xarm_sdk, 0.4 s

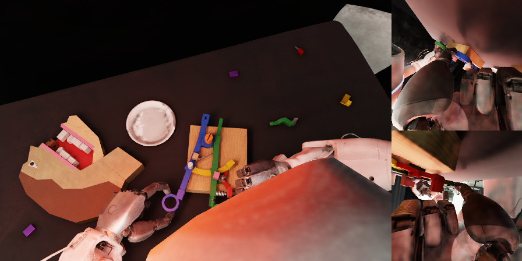R 246 -43 66, 1 74 -67, -37 -62 -69, 25, tips -52 -75 196, -48 -108 197, -28 -77 96, -8 -81 89, 9 -88 81. L 311 85 48, -6 -73 -68, 99 -15 8, 38, tips -56 69 196, -54 119 197, -29 79 95, -10 81 92, 9 87 82. Camera 186 62 801, 34 -14 -93, -37 -93 0
right.set_servo_cartesian([245.9, -43.5, 66.0, -134.3, 15.5, -15.2])
right.set_gripper_position(227)
right.move_thumb(-52.3, -75.4, 196.5)
right.move_index(-48.5, -108.3, 196.6)
right.move_middle(-28.1, -76.8, 96.2)
right.move_ring(-8.0, -81.2, 89.4)
right.move_little(9.5, -88.5, 80.7)
left.set_servo_cartesian([311.4, 84.9, 47.8, 173.2, 46.5, 76.3])
left.set_gripper_position(333)
left.move_thumb(-56.0, 69.0, 196.2)
left.move_index(-54.4, 119.3, 197.1)
left.move_middle(-28.7, 78.7, 95.4)
left.move_ring(-9.7, 80.8, 91.6)
left.move_little(8.8, 87.5, 81.6)

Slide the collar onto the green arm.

right.set_servo_cartesian([251.9, -74.9, 102.2, -134.2, 15.4, -15.3])
right.set_gripper_position(251)
right.move_thumb(-52.2, -75.5, 196.4)
right.move_index(-48.4, -108.1, 196.5)
right.move_middle(-28.0, -76.6, 96.3)
left.set_servo_cartesian([311.8, 84.3, 48.5, 173.0, 46.5, 76.0])
left.set_gripper_position(0)
left.move_index(-54.3, 119.3, 197.1)
left.move_middle(-28.7, 78.7, 95.3)
